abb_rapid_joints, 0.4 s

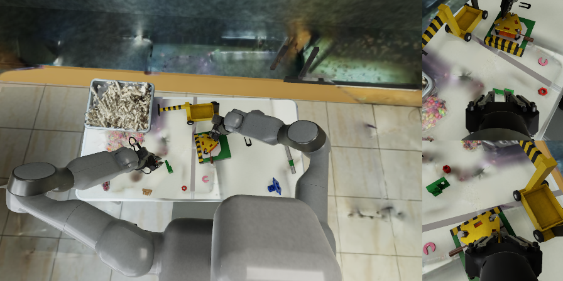R joints 19 79 -100 65 77 -24 -19, 526 60 96, 8 36 -93, 98 -21 1, 8. L joints -32 -23 115 -102 -64 15 5, 367 290 130, 26 -33 -90, -79 -62 0, 23. Camera 70 47 1388, 32 0 -95, 5 -100 1
T_ROB_R: MoveAbsJ [18.9,78.5,-99.6,64.6,76.6,-23.6,-18.8], vmax, fine, tool0;
T_ROB_R: g_MoveTo 8.2;
T_ROB_L: MoveAbsJ [-32.2,-22.7,115.3,-102.0,-63.8,14.6,5.3], vmax, fine, tool0;
T_ROB_L: g_MoveTo 22.9;

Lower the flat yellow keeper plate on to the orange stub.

T_ROB_R: MoveAbsJ [19.2,77.7,-99.7,65.9,76.5,-23.7,-18.3], vmax, fine, tool0;
T_ROB_R: g_MoveTo 0.0;
T_ROB_L: g_MoveTo 23.5;
